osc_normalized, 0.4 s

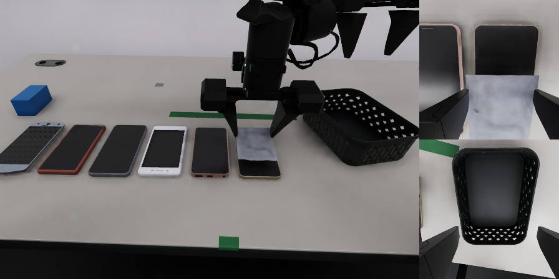R 356 -258 168, -14 -4 -99, 22 -98 1, 79. L 277 -63 46, 8 0 -100, 0 -100 0, 63. Camera -100 10 302, 81 1 -59, 2 -100 1

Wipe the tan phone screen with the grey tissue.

[0.000, 0.000, 0.000, 0.000, 0.000, 0.000, -1.00, -0.010, -0.030, -0.013, 0.000, 0.000, 0.000, -0.47]
